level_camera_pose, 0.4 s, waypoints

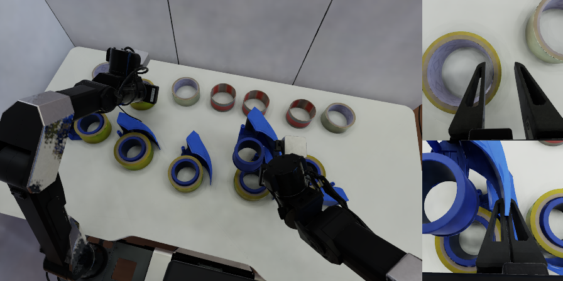R 161 568 216, 3 62 78, 100 1 -5, 4. L -182 617 459, 21 75 63, 95 0 -32, 30. Camera 690, 0 91 42, 100 0 0
R540642304503562578600501495004 L455654365521575563595500468030

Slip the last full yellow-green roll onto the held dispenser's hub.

R540642304503562579600501495000 L454664365521575563595500468029
